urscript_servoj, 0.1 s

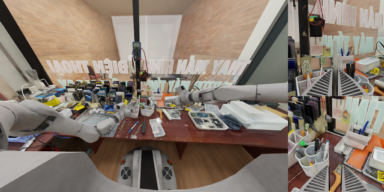R joints 21 -79 -128 -119 87 -14 -9, 381 -183 207, 69 42 -58, 52 -85 0, 26. L joints 15 52 134 -89 -70 -57 22, 393 108 170, 85 -52 -2, -52 -85 1, 8. Base. Camera -235 25 618, 86 0 -50, 0 -100 0
servoj([0.3673, -1.3737, -2.2264, -2.0698, 1.5163, -0.2485, -0.1530]) # right
rq_move(200) # right
servoj([0.2542, 0.9057, 2.3369, -1.5567, -1.2207, -0.9980, 0.3782]) # left
rq_move(238) # left
set_base([0.000, 0.000, 0.0000])

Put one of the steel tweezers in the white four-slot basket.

rq_move(199) # right
servoj([0.3119, 0.8515, 2.3136, -1.4633, -1.2581, -1.0270, 0.3412]) # left
rq_move(246) # left
set_base([0.000, 0.000, 0.0004])
